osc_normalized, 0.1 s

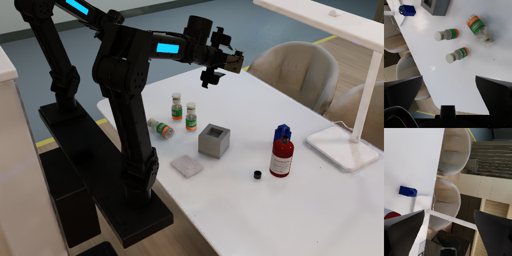R 397 -88 405, 85 22 -47, 45 16 88, 67. L 303 289 274, 60 -29 -75, -62 43 -66, 84. Camera -269 -857 871, 47 67 -57, 82 -58 0

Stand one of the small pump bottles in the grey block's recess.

[0.009, 0.008, 0.000, 0.017, 0.006, -0.011, -0.56, 0.000, 0.004, -0.005, -0.020, 0.016, 0.011, -1.00]
